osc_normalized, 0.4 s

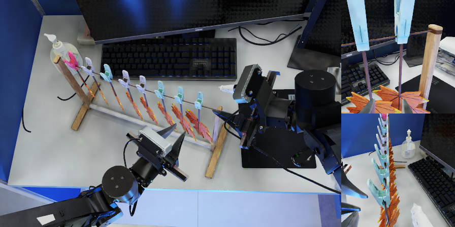R 301 -73 335, 34 87 -35, 93 -37 -2, 50. L 269 26 238, 81 -58 -4, -58 -81 2, 24. Camera 7 -19 987, 38 8 -92, 5 -100 -6

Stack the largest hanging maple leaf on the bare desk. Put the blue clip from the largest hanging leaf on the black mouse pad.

[0.021, 0.042, 0.027, -0.011, -0.006, 0.047, -0.14, 0.009, -0.052, 0.016, 0.016, -0.017, -0.012, 0.45]
